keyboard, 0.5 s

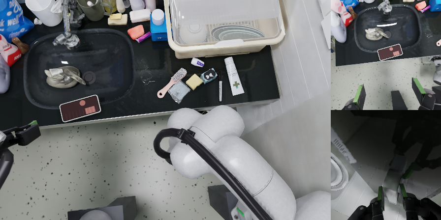R 205 1236 247, 53 39 75, -6 -87 49, 33. L -361 594 78, -6 89 45, 99 0 13, 87. Camera 990, 0 98 20, 100 0 0

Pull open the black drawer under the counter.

R> d3 r1 s21 x33
